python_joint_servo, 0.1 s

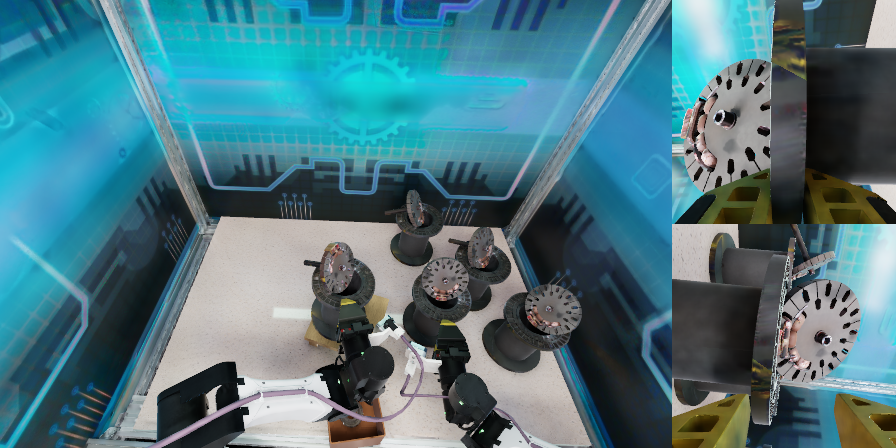R joints 42 60 5 52 44 -94, 281 -208 176, 100 -3 -6, 6 11 99, 41. L joints -67 98 52 39 -84 88, 291 33 249, 96 28 -1, -3 8 -100, 13. Camera -59 43 895, 68 3 -73, 5 -100 1
right.servo_j([0.727, 1.053, 0.087, 0.899, 0.760, -1.632])
right.gripper.move(0.041)
left.servo_j([-1.177, 1.704, 0.913, 0.675, -1.462, 1.538])
left.gripper.move(0.013)

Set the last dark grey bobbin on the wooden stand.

right.servo_j([0.537, 0.735, 0.117, 0.425, 0.278, -1.732])
left.servo_j([-1.198, 1.747, 1.001, 0.666, -1.466, 1.518])
left.gripper.move(0.000)
